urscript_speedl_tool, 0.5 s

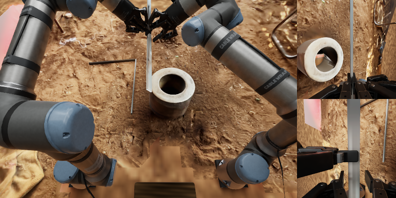R 6 416 574, -71 70 0, 70 71 0, 44. L -6 420 612, 70 71 0, 71 -70 0, 5. Camera 941, -1 85 52, 100 1 0

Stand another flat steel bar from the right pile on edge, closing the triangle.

speedl(in_tool([0.000, 0.000, 0.000, 0.00, 0.00, 0.00]), a=5) # right
rq_move(127) # right
speedl(in_tool([0.145, -0.324, 0.098, 0.44, 0.12, -0.38]), a=5) # left
rq_move(254) # left
